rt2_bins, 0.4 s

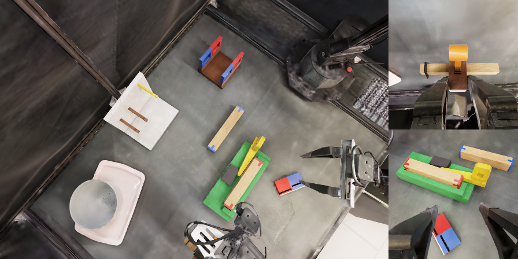R -108 -153 131, 68 44 -58, 50 -86 -6, 54. L -42 172 115, 3 40 -91, -100 7 -1, 24. Camera 97 35 766, 12 -14 -98, -77 -64 0

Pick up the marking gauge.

0 89 134 119 137 109 181 113 96 104 132 82 129 92 255
